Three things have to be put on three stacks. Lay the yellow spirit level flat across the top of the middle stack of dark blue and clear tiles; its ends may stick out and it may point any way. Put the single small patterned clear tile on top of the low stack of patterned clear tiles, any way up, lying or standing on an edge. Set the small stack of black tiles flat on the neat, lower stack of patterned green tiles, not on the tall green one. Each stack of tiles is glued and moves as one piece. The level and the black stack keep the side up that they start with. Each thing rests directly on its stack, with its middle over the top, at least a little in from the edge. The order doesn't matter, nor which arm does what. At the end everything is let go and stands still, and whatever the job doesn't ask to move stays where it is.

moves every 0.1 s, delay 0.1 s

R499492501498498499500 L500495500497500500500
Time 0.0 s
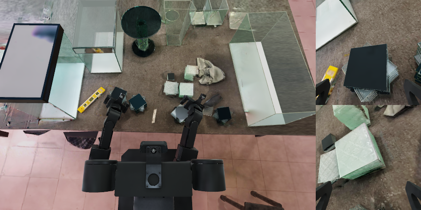C570 R560777358499564577584542467099e551774249 L443774358497560580586543472100e415765250

R499484501496495498500 L499487501494501501500
R494472517494491494500e532496536 L493477506490502501500
R490462530492487490500e542491557 L483466512487503502500
R480470548492484488492 L464473519485502504493
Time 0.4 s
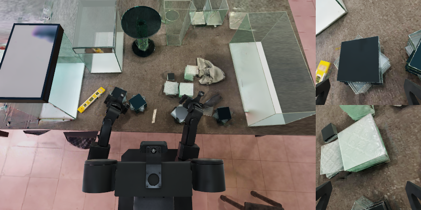C570 R557774359493572569588536471099e555773256 L444774356500573568585537461100e413763255

R470490555490485491492 L452489521482501505493
R464507554486484492490 L442510521478500505490
R466509553485485491495e508468568 L439517521476500504494e461456536
R467509554485486491492e506461569 L438519521475500505491e462450539
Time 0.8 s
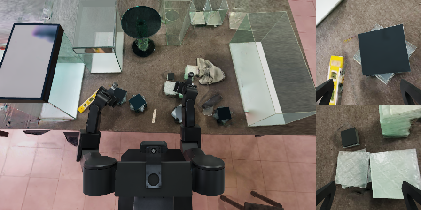C570 R545768379489582556597522488087e562765283 L429771362501589546581526447087e402753270

R470509555485485491495 L436519519475501507495
R479523547487489492494 L446521517478500504492
R483535540490493495500 L453523514480499503496e490459538
R486544522491496498500 L466523508485499502500e492464530
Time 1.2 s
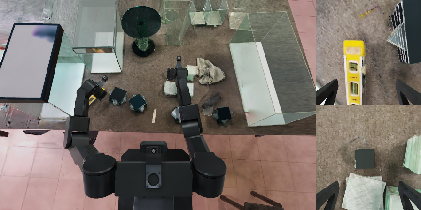C570 R535771401490589544600509503079e562749307 L410779369497599517577513437076e393737284

R489544511492498500500e494483517 L468520505490498504500
R494529505496499500500e499489510 L483515501494498502500
R499515504 L492511501497499501500
R499503503 L498502503e497492504
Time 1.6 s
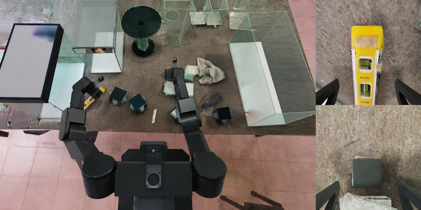C570 R532786406490592537599508506078e560743313 L400787369495600504577506437075e391729292

R500499502 L498497503e496491503
R499496502 L500495504
R499496502 L495493504
R499496502 L495492504
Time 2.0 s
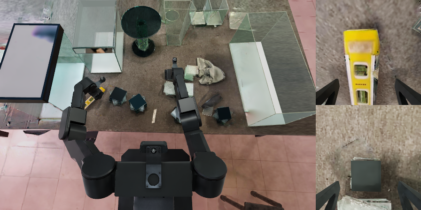C570 R532787406491593537600508505078e560743313 L402789369496600503576505435075e391728293

R499496502 L495493504
R499497502 L496495502
R499498501 L499498501
hold
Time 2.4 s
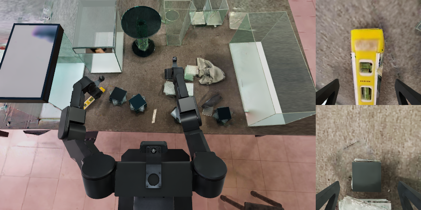C570 R532786406491592537600508506078e560742314 L401787370495600504576506436075e391727293

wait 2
R497505505 L498506499
R494510509500499501500 L496513498
R493517505 L495519496
R493522499 L496522495
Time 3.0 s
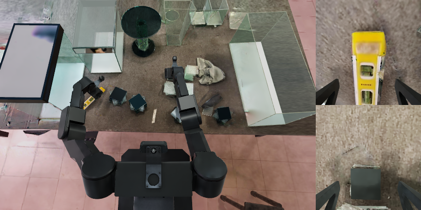C570 R532788409490592538599508506078e560740316 L400789371496600506577507436075e391727293

R496522495 L500520496e502498504
R497517495 L502517496e502497504
R497507498499500500461 L501509497498501501460
R495502499499500500461 L500502501500500501460
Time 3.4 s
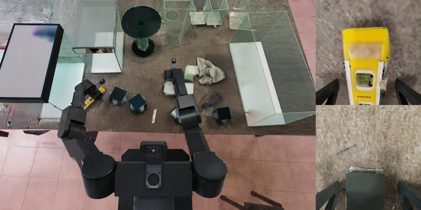C570 R532794409490592537600508506071e559739317 L400795370495600504576506435068e391726294

R495499501500499501475 L501502500500500500466
R495500500500499501489 L502502500500501500486
R496500499500500500489 L501502499500501500488
R496500499500500500489 L501502499500500500488
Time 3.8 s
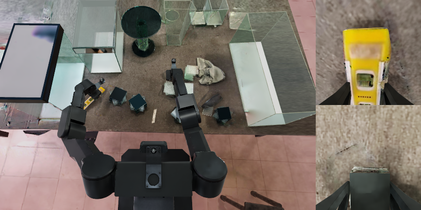C570 R531794409490593537599508506050e558738317 L399795370495600504576507436040e391726294

R496499500 L501502499500500500488
R498497500 L503495501
R500493500 L504488502
R500485500 L507475504501499500490
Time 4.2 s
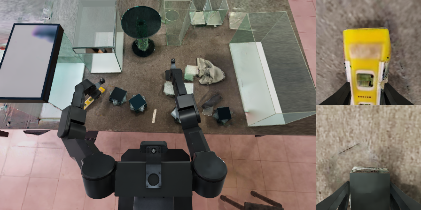C570 R530794408490593536599508506050e558738317 L400795370494600503576506436040e391726294

R501476501 L511463507504497499490
R504470500e512504496 L514457506509494497490
R510471496e515506494 L515460501511491497490e482494482
R516475494 L517466494510491497490e482493481
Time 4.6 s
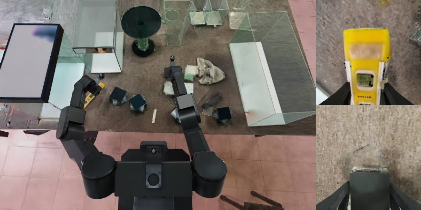C570 R527785408488593535599510507050e559739316 L404781373497599509582508444040e389726292

R521479494 L517470490508493500490
R518485496 L518478493506495498490
R513491497 L515486496505498497490
R512495498 L507490497503498498490e490487497
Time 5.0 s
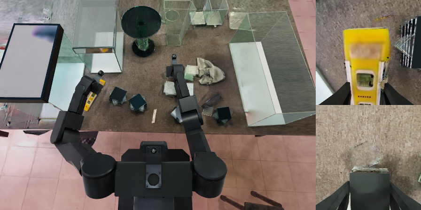C570 R530777406488592536599510508050e562741314 L409771371497598519588512455040e385724287

R513498497 L504493495502498499490e489482498
R514499497 L498492495501499503490
R514500498e513499498 L502488502
R513499499e513498499 L506488502503500499490
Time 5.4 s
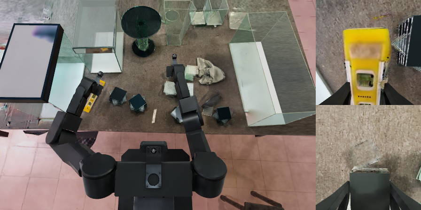C570 R530776405488592536599510508050e563742314 L410771369497598520590512458040e382721286

R513498498 L505488501503498499490e494485502
R510496499 L504489501e492482502
R508497500 L498491500
R509500500 L499495500
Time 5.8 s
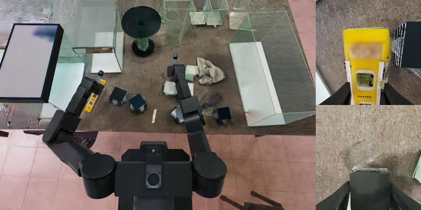C570 R532775404488592537599509507050e565741314 L412768369497597523591512460040e381717286

R509501500 L502497500
R509501499 L501496500
R509501499 L500497500
R507501500 L499497500
